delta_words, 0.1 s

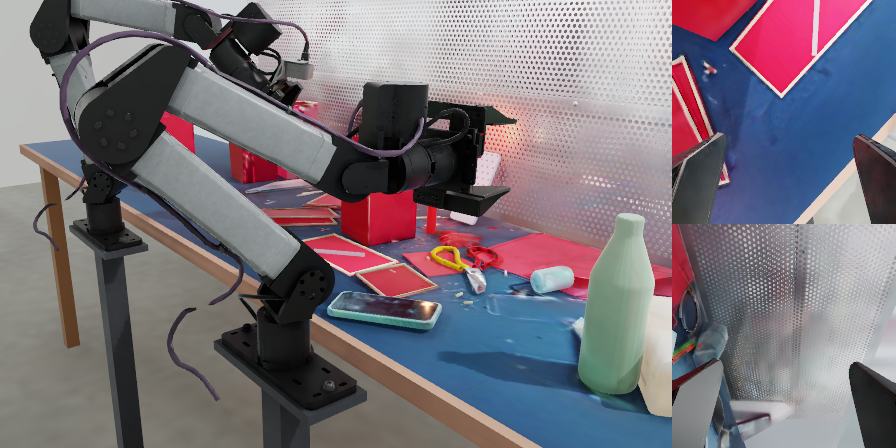R 218 170 841, 69 3 72, 3 -100 1, 86. L -101 214 1136, 64 75 -14, -23 1 -97, 87. Camera 399, 0 30 95, 100 0 0

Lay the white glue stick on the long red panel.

R right 0 open 1 L left 13 down 9 near 1 cw 1 tipleft 2 open 1
